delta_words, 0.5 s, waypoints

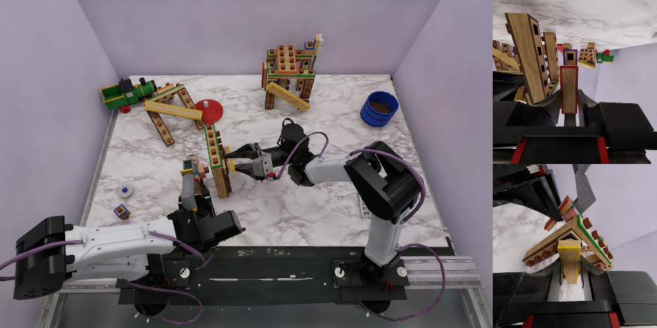R -44 706 391, -98 5 -21, -18 -71 68, 31. L -138 711 319, -15 54 83, -98 3 -20, 31. Camera 848, 0 88 48, 100 0 0

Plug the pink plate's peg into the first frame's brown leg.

R left 1 down 1 near 3 tipnear 1 close 11 L right 12 down 7 away 4 cw 1 tipright 1 close 31
